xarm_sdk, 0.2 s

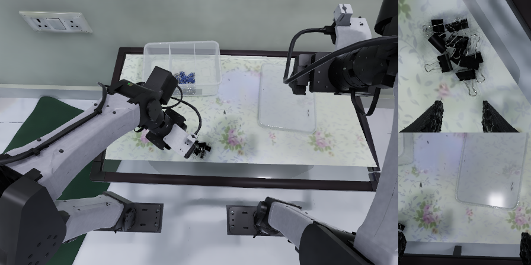R 271 -246 307, 45 2 -89, 0 -100 -2, 94. L 218 55 89, 1 -32 -95, -79 58 -20, 35. Camera 6 -13 662, 38 1 -93, 3 -100 0
right.set_servo_cartesian([270.8, -245.8, 306.8, -178.9, -26.7, -0.3])
right.set_gripper_position(850)
left.set_servo_cartesian([218.4, 54.9, 88.7, -168.3, -14.3, -128.9])
left.set_gripper_position(316)

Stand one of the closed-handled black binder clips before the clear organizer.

left.set_servo_cartesian([209.5, 44.5, 81.0, -167.9, -15.9, -134.5])
